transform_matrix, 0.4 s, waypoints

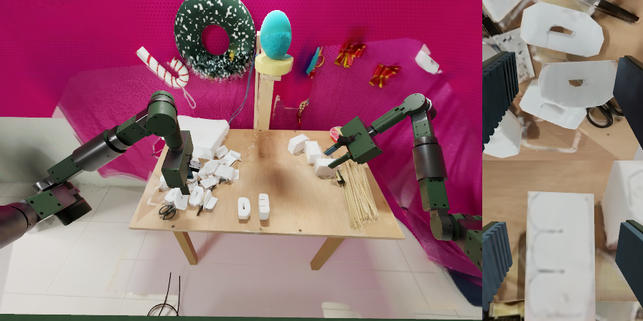R 678 -317 70, 3 57 -82, 100 -3 2, 57. L 545 176 89, 0 0 -100, -100 -1 0, 56. Base. Head 0 46. Camera 142 2 608, 70 1 -72, 1 -100 0
right matrix: 0.012 1.000 0.028 0.678 0.819 -0.026 0.573 -0.317 0.573 0.016 -0.819 0.070; gripper: 0.057
left matrix: 0.011 -1.000 -0.002 0.545 -1.000 -0.011 -0.004 0.176 0.004 0.002 -1.000 0.089; gripper: 0.056
base: 0.000 0.000 0.000
head: 0.000 0.799

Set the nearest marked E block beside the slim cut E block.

right matrix: 0.015 1.000 0.025 0.677 0.819 -0.027 0.573 -0.317 0.573 0.012 -0.819 0.043
left matrix: 0.013 -1.000 -0.004 0.545 -1.000 -0.013 -0.003 0.176 0.003 0.004 -1.000 0.089
